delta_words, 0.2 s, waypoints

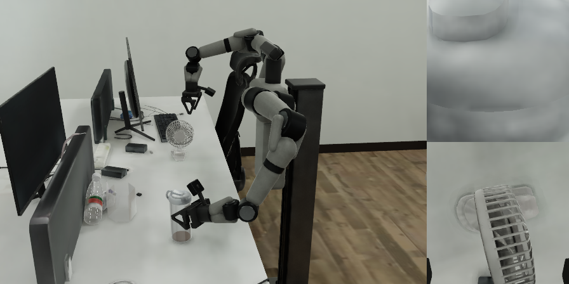R -100 624 2152, -1 100 0, -22 0 -98, 80. L -106 766 1414, -78 29 55, 58 0 82, 71. Base. Camera 864, 0 34 94, 100 0 0

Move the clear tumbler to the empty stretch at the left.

R tipaway 0 open 1 L down 1 tipaway 0 open 19
